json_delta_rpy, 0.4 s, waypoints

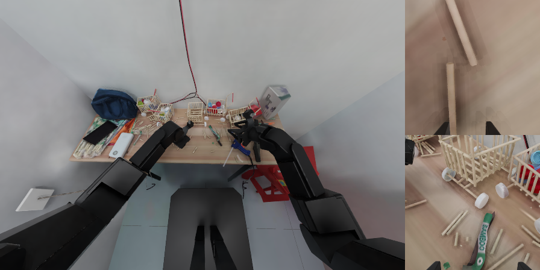R 495 -112 179, 61 61 -50, 71 -71 1, 46. L 490 138 33, 9 -8 -99, -64 -77 1, 22. Base. Camera 218 27 608, 49 0 -87, -1 -100 0

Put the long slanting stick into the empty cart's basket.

{"right": {"position": {"x": 0.1, "y": -0.2, "z": -0.2}, "rotation": {"roll": -0.2, "pitch": 0.2, "yaw": -0.7}, "grip": 0.45}, "left": {"position": {"x": 2.9, "y": 3.2, "z": 1.0}, "rotation": {"roll": 0.0, "pitch": -0.5, "yaw": 0.1}}, "base": {"forward": -0.1, "left": 0.9, "turn_left": 0.0}}
